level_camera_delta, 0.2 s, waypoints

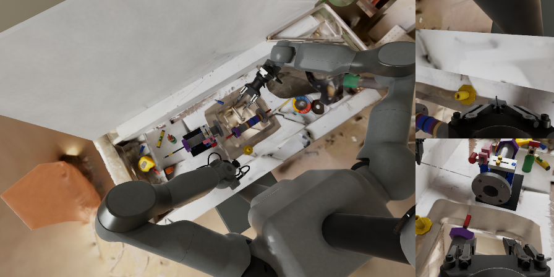R 174 903 347, -44 77 -47, -73 0 68, 46. L 144 936 31, 36 92 14, -69 36 -62, 2. Camera 1069, 0 98 18, 100 0 0

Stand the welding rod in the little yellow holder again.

L536467530494485479498
